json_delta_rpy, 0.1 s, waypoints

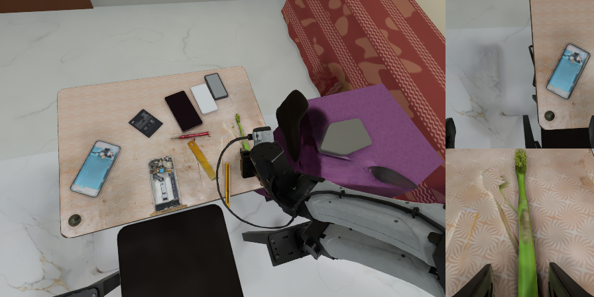R 275 -226 34, 74 0 -67, -3 -100 -2, 40. L 268 348 312, 46 -2 -89, -2 -100 1, 98. Camera 91 -22 614, 33 -21 -92, -25 -96 12

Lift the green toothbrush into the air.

{"right": {"position": {"x": -2.9, "y": -3.4, "z": -18.0}, "rotation": {"roll": 0.2, "pitch": -1.3, "yaw": 0.0}, "grip": 0.40}}
